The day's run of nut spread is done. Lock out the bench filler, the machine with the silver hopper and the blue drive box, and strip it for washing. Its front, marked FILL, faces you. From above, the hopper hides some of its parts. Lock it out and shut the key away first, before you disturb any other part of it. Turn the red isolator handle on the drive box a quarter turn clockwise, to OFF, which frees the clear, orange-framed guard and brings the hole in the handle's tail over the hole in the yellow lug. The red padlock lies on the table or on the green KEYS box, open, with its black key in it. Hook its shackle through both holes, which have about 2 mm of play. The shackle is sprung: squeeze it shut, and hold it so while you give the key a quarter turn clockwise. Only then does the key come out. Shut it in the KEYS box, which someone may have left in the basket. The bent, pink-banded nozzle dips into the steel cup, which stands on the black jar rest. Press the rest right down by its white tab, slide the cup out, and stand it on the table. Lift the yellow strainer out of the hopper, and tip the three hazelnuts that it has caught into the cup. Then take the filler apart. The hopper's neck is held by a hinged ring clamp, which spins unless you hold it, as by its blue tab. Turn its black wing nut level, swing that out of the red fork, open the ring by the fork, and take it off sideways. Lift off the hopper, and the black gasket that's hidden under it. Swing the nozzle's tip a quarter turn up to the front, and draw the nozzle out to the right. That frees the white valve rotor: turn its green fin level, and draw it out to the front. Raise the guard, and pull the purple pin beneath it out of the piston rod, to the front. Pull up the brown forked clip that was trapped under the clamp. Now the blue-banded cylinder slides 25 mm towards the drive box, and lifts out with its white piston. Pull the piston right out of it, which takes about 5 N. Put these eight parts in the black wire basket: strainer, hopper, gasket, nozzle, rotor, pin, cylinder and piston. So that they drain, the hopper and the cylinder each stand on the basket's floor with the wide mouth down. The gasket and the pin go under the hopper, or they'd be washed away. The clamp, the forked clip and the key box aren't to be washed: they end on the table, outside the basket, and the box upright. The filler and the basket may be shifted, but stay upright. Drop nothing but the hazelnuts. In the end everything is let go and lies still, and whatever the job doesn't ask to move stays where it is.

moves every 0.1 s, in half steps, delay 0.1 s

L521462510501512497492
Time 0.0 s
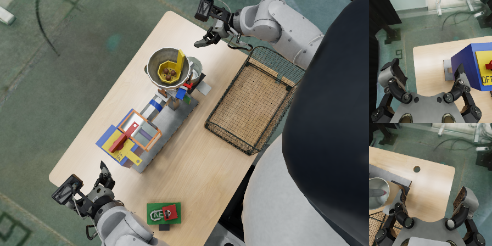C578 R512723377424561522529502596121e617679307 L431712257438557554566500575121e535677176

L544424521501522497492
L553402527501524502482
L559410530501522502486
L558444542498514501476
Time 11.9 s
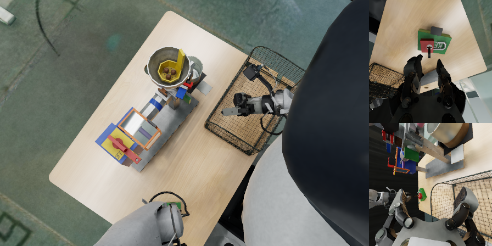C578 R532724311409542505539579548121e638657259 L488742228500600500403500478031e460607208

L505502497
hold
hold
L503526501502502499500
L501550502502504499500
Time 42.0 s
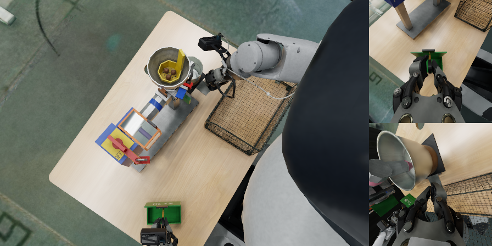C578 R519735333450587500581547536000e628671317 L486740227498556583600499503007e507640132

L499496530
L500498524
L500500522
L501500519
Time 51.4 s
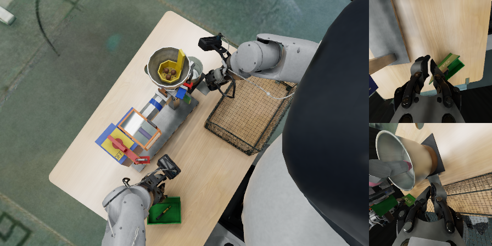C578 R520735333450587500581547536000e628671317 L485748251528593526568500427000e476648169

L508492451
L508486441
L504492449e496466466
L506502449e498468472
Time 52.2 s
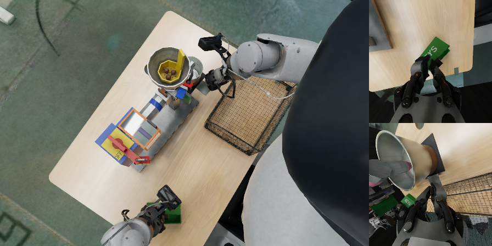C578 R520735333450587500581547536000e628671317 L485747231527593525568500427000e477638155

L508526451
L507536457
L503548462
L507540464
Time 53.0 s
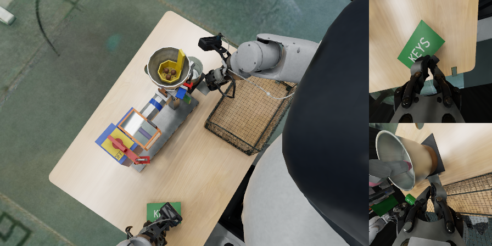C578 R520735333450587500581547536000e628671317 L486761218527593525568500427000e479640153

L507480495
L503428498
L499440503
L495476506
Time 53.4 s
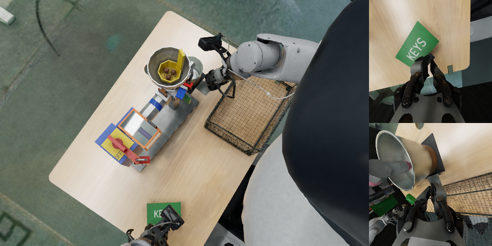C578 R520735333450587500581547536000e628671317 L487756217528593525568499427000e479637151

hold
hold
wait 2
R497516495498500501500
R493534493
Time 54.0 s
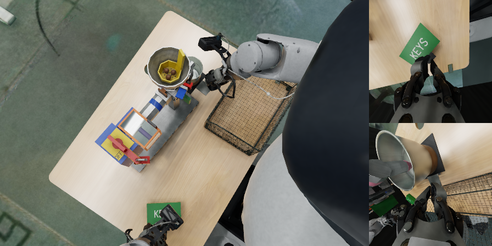C578 R519736333450586500581547536000e628672317 L487754217528593525568500426000e479636150

R494544492497502502500
R494542495
R498538497
R499534496
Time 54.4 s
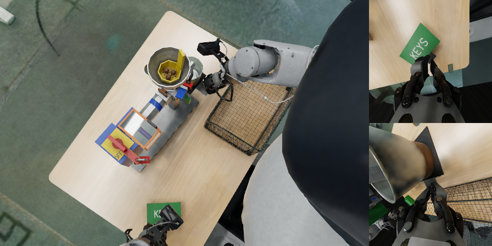C578 R518743332448586499580549535000e626673314 L487754217528593525568500426000e479636150

R501524497
R501520497e493508483
R499518498e493508483
R499518498
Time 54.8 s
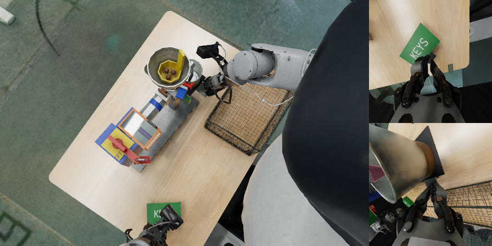C578 R518748332448586499580549535000e625675312 L487754217528593525568500426000e479636150

R502518499
R502518499
R502518499
R502514499
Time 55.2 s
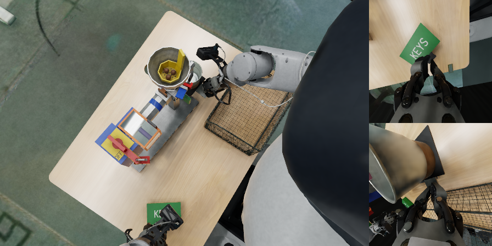C578 R518751332448586499580549535000e624675311 L487754217528593525568500426000e479636150

R502508499
hold
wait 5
R504480502504496502514 L497478502511490495514
R508458504505490504507 L496456505522478490508
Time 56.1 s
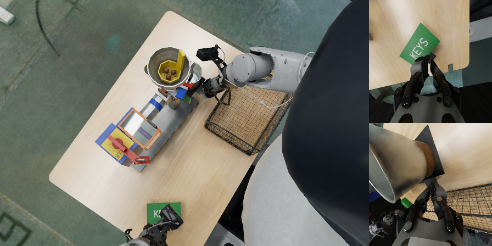C578 R518752332448586499580549535001e624675311 L487753218528592527569500427001e480635149

R504460509511480509516 L491446501525474487510
R497474517519472514510 L497444502524476486500
R499486516522470514522 L495444503523476487510
R497486514519470514515 L495446503524474489508
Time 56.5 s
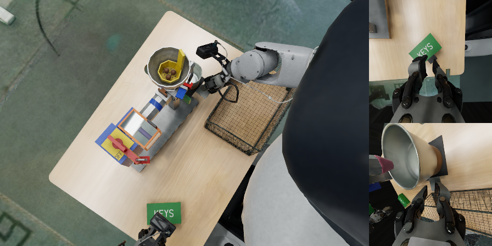C578 R518746333443582498570550551019e628672315 L486742219530583547580504441012e482628143

R499486513519470514523 L495446503524474489511
R499488516521470512515 L497446502524476486508
R499488513521470512523 L495444503525476487509
R497486514519470514515 L494446502524474489505
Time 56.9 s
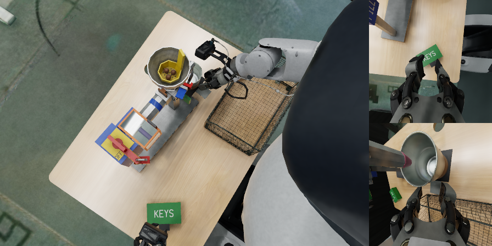C578 R517743335435576496551548571046e631668321 L485731221527570566590506457025e485621138

R497486517519470514523 L497446502523474487500
R497488517519470514515 L499446503524476486500
R495486518520470515523 L498446501524476486500
R497488517519472514516 L497452499521476488500
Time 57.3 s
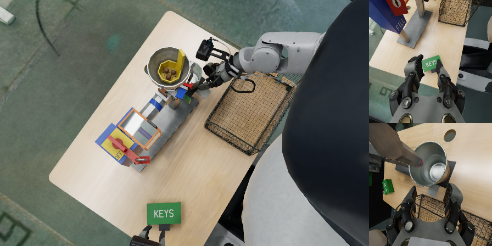C578 R516740338429569491529542586073e632665326 L483719222519554582597503475028e487616135

R498492511513484508509 L502470499512486492500
R497490509513482508514 L506490498505496497500
R494486509518472512513
R495484518522470514513
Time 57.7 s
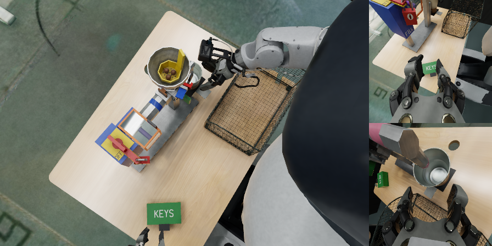C578 R516739339425565486512533594093e632662329 L483713222514547587599500484028e489613134

R495484518519470514506
R494486516519470514500e491496516
R494486519520470515500e489496515
R495488513511484509500
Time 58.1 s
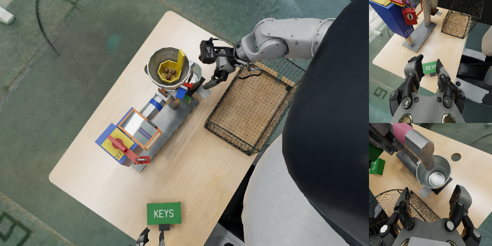C578 R515736341423560478487520597102e630660334 L483714222514547587599500484028e489613134

R496490512510486508500
R494488509514480510500
R495490511513482508500
R494488512511482509500
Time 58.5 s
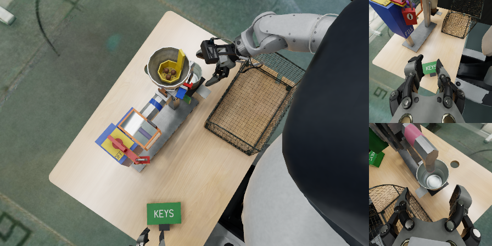C578 R514734343422557473474510596102e629660336 L483714222514547587599500484028e489614134

R495486511515476511500
R496488512513482508500
R496492508505492504500
R497496502
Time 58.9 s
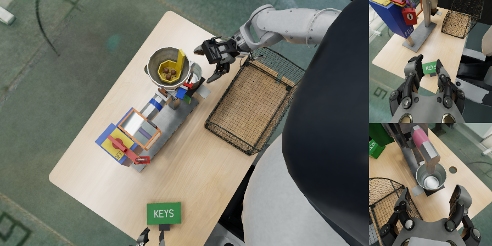C578 R514733345423555468462500592102e627659338 L483714222514547587599500484028e489614134

R498496501
R497496499
R497496499
R497496499
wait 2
R481514486
R461530476499502503500
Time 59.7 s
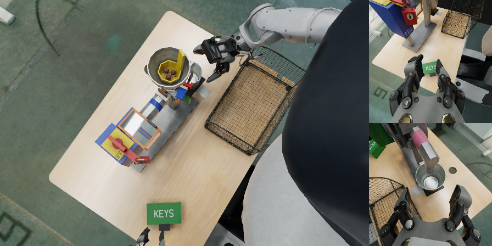C578 R513733345423555467461500592102e626660338 L483714222514547587599500484028e489614134

R461530476
R470518484
R474512491
R474514491
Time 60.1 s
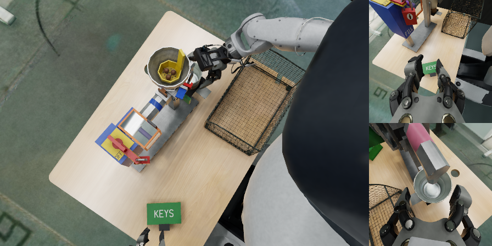C578 R507738341422554468462500592102e621665335 L483714222514547587599500484028e489614134

R484510494500500500460
R493502500500500500460
R498500501500500500460
R500500500500500500460
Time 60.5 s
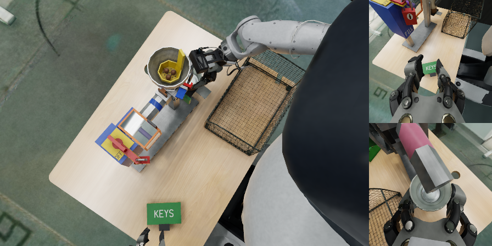C578 R504739340422554468462500592083e618666335 L483714222514547587599500484028e489614134

R500500500500500500460
R500500500500500500460
R520500522
R538498544
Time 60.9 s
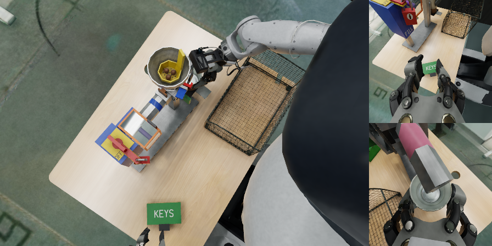C578 R504739340422554467461500592083e618666335 L483714222514547587599500484028e489614134

R545500559
R538500552
R533502541e507476524
R520502525e505480521
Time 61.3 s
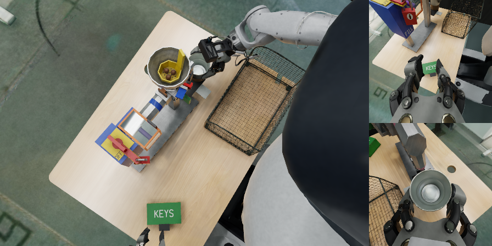C578 R512739349422553467462500592083e620663338 L483714222514547587599500484028e489614134

R516500520
R514498520
R515500521
R512500518
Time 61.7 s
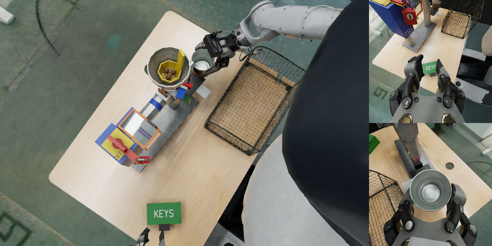C578 R515739353422554467462500592083e621660341 L483714222514547587599500484028e489614134

R511498516
R510498515
R510498515e499484516
R509498516e498482518
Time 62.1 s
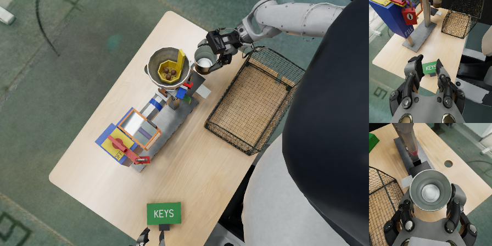C578 R517739355422554467462500592083e621659342 L483714222514547587599500484028e489614134

R506500513
R503498508
hold
hold
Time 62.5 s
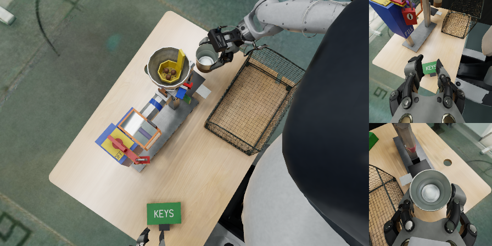C578 R518740357423554468461500592083e621657343 L483714222514547587599500484028e489614134

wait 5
R489522520502504496490
R480544538502508492490
R479542536502508492490
R482542527502506496490
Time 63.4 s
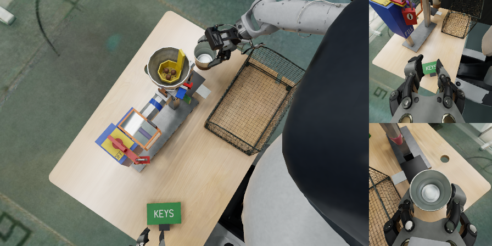C578 R517744362423557471465500594083e617660343 L483714222514547587599500484028e489614134

R486544519502504496490
R490542514
R490532507
R495530503
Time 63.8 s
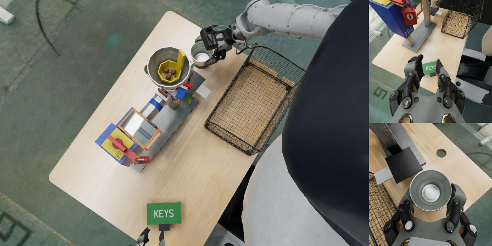C578 R515752366424559473467500594083e609663342 L483714222514547587599500484028e489614134

R498526497e475502503
R498520497e479500505
R499518498
R499514503
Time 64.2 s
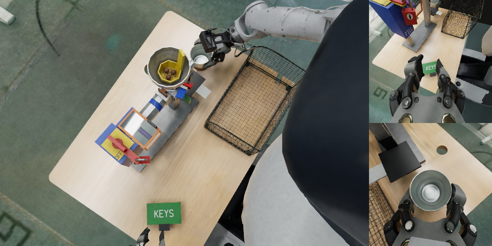C578 R514757365424559473467500594083e604665342 L483714222514547587599500484028e489614134

R497514499
R497516499
R499516498
R499508498500500500522
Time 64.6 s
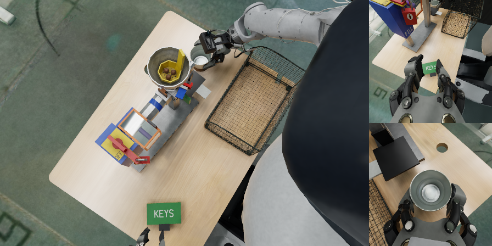C578 R514760366424559473467500594083e601665341 L483714222514547587599500484028e489614134

R500504500500500500522
R498502501502500499519
R500502500501500497505
hold
